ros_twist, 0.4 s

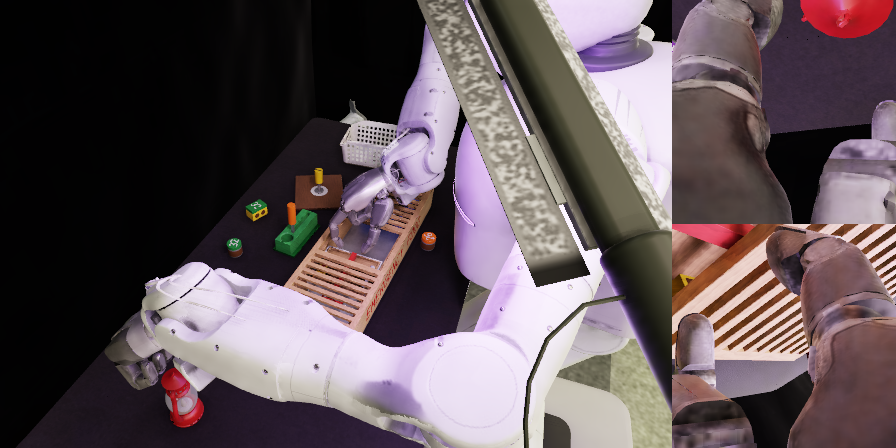R 350 54 89, -4 41 -91, -100 -8 0, 38, tips -50 -71 201, -48 -118 200, -26 -77 96, -5 -81 91, 14 -87 80. L 483 469 148, -1 -4 -100, 91 42 -3, 60, tips -49 61 200, -48 131 199, -22 72 103, -2 75 100, 16 82 88. Camera 82 756 804, 30 -69 -66, -91 -40 1

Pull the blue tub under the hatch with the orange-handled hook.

right_twist: {linear: {x: 0.000, y: 0.000, z: 0.001}, angular: {x: 0.01, y: 0.00, z: -0.02}}
right_gripper: {position: 0.043}
right_thumb: {thumb_x: 0.000, thumb_y: 0.000, thumb_z: 0.000}
right_index: {index_x: -0.001, index_y: -0.002, index_z: 0.000}
right_middle: {middle_x: 0.000, middle_y: 0.000, middle_z: 0.000}
right_ring: {ring_x: 0.000, ring_y: 0.000, ring_z: 0.000}
right_little: {little_x: 0.000, little_y: 0.000, little_z: 0.000}
left_twist: {linear: {x: 0.000, y: 0.000, z: 0.000}, angular: {x: 0.00, y: 0.00, z: 0.00}}
left_gripper: {position: 0.061}
left_thumb: {thumb_x: 0.000, thumb_y: 0.000, thumb_z: 0.000}
left_index: {index_x: 0.000, index_y: 0.000, index_z: 0.000}
left_middle: {middle_x: 0.000, middle_y: 0.000, middle_z: 0.000}
left_ring: {ring_x: 0.000, ring_y: 0.000, ring_z: 0.000}
left_little: {little_x: 0.000, little_y: 0.000, little_z: 0.000}
